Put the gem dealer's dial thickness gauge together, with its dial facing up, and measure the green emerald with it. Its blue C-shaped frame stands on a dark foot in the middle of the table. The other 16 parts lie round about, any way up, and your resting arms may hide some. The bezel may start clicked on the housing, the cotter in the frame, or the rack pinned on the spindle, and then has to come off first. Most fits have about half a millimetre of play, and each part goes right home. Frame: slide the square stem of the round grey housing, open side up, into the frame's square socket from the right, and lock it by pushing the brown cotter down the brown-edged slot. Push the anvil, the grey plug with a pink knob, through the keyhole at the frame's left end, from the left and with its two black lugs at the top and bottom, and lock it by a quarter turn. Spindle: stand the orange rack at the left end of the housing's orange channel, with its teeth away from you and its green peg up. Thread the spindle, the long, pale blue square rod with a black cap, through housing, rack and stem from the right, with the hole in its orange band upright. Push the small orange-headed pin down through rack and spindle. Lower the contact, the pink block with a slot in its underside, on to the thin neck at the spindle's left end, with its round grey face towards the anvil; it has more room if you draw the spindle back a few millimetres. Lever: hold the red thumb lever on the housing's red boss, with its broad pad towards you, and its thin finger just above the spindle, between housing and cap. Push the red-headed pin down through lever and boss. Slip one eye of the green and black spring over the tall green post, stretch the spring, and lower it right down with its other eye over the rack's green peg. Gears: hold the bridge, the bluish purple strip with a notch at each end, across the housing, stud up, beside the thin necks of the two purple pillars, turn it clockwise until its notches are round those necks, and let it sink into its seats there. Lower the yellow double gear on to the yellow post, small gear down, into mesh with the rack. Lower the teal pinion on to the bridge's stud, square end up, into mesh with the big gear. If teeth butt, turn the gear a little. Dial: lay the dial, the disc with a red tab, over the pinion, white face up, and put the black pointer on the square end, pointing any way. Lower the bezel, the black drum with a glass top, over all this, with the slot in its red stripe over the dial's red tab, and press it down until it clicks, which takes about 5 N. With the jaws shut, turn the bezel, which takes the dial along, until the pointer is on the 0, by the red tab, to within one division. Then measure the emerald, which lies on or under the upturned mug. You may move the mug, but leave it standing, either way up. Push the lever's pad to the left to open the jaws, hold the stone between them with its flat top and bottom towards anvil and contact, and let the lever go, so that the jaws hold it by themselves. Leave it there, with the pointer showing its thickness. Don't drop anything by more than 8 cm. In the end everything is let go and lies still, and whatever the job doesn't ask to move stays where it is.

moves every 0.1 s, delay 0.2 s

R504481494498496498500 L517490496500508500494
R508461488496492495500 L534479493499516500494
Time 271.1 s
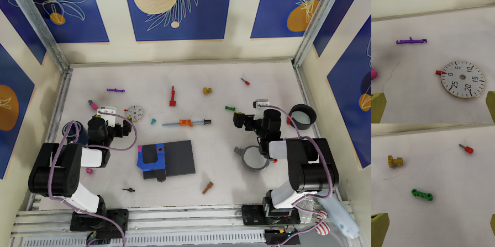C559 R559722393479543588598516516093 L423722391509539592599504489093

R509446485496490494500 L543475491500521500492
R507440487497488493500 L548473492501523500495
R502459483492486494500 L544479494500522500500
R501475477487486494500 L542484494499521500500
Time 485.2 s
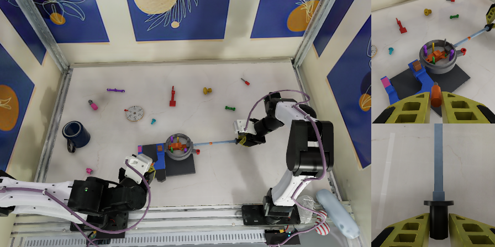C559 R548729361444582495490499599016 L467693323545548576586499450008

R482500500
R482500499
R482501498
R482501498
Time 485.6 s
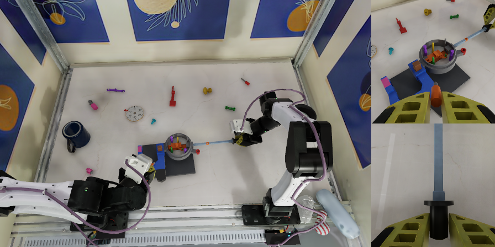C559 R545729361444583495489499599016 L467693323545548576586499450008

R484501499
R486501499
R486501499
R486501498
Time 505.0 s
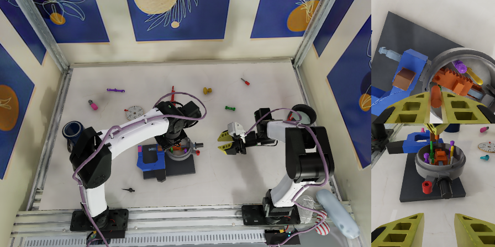C559 R524719353405532499499501600026 L479716353488598518585501553008

L501506504
L501506504
L501505504
L500505503
L498504502
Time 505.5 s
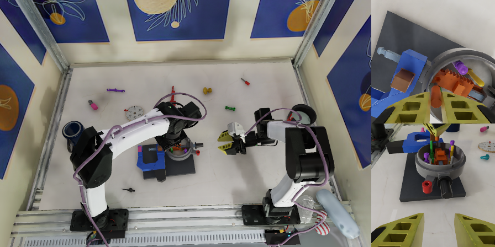C559 R524719353405532499499501600026 L479717353487598518585501553008

L498503501
L498501501
hold
hold
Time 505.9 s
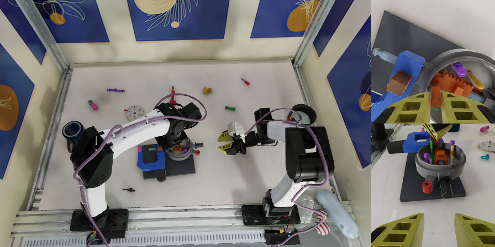C559 R524719353405532498499501600026 L479718354488598519585500553008

hold
hold
hold
L500501500
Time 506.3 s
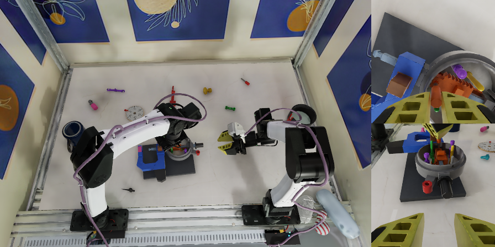C559 R524719353405532498499501600027 L479718354487597519585501553008

L501503500
L501504500
L501505500
L501505500
L500505499
L500504499
L500503499
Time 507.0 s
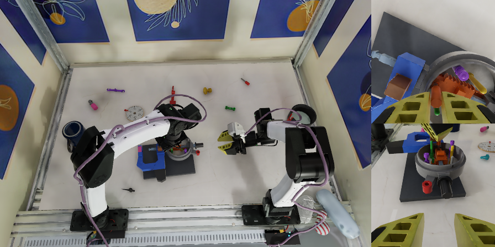C559 R524719353405532498499501600027 L479719354487597519585501553008

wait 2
L499502499
L500503499
L500501499
L500499500
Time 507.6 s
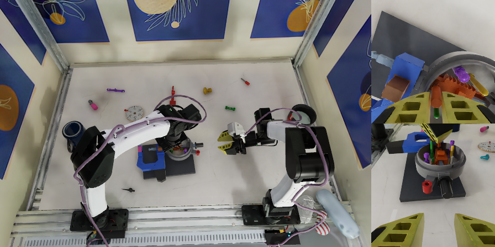C559 R524719353405532498499501600027 L479721354488597519585500553008

L500501500
L501502500
L500504500
L500506499
L500505499
L500504499
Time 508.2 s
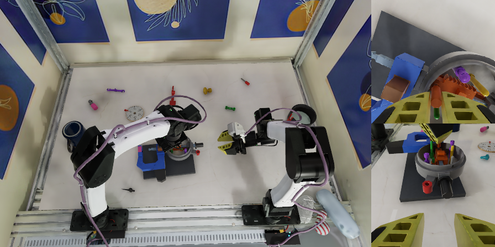C559 R524719353405532498499501600027 L479721354488597519585500553008

L500502499
L500502499
L500502499
L500502499
L500502499
L500502499
L500502499
L500502499
L500502499
L499502500
L499502500
L499501500
L500500499
L500500499500500500505
hold
L500500500500500500508
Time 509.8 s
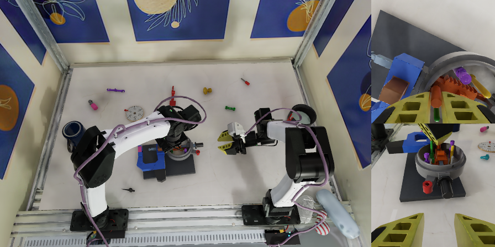C559 R524719353405532498499501600027 L479721354488597519585500553008

hold
hold
hold
hold
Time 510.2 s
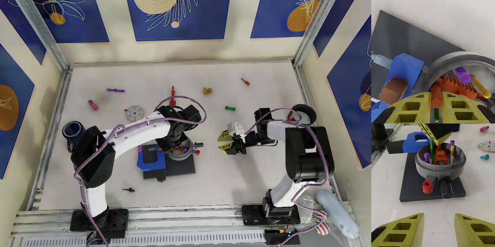C559 R524719353405532498499501600027 L479721354488597519585500553008

L499500500500500500514
hold
L498500499499500501496
L495500496498500502488
L496499497498500502493
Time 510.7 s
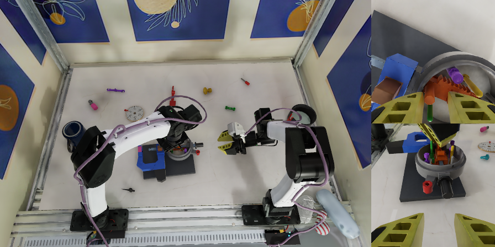C559 R524719353405532498499501600027 L480721355490597521585498553021

L497498498
L497498498
L498498498
L498498498
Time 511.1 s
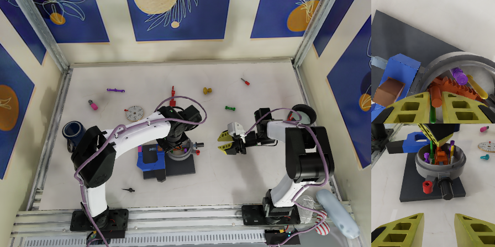C559 R524719353405532498499501600027 L480722355488597520585499553009

L498498498
L498498498
L498498498
L498498498
L498498498
L498499498
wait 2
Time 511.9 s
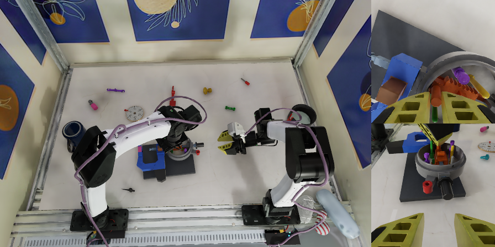C559 R524719353405532498499501600027 L479722354488597520585500553009

L500500499500500500508
L500500500500500500508
L500494498500500500505
L501487496
L503475494
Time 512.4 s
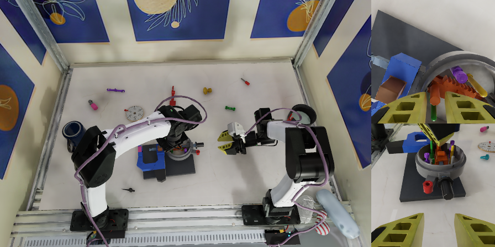C559 R524719353405532498499501600027 L480721354488597520585500553015

L507465494
L509469498503500497500
L510480499503500497500
L511489501504501496500
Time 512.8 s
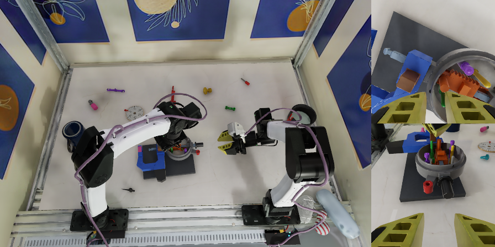C559 R524719353405532498499501600027 L477716353484597516584505554016

L515490505505501494500
L517491508506501493500
L519491509507501492500
L517492508507501493500
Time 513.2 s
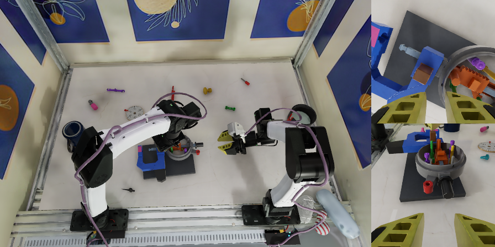C559 R524719353405532498499501600027 L475714350480597513584510554016

L514494508506500493500
L511495508505500494500
L507495507504500496500
L504495505503500497500
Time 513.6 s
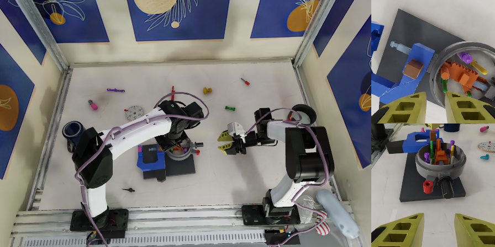C559 R524719353405532498499501600027 L479713351484597516584505553016

L501496503
L499497501
L498498500
L498499500
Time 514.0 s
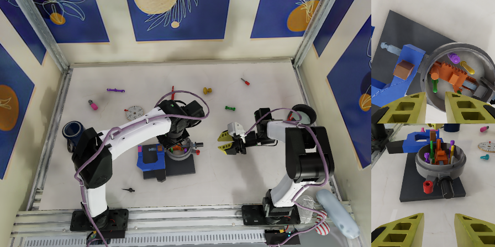C559 R524719353405532498499501600027 L481713353487597519584501554016

L498501499
L498502499
L498502499
L498502499
L498501499
L498501499
L498501499
L498501499
R505500514499502495500 L498501499
R510500528498504491500 L498501499
R513501537498505488500 L499501499
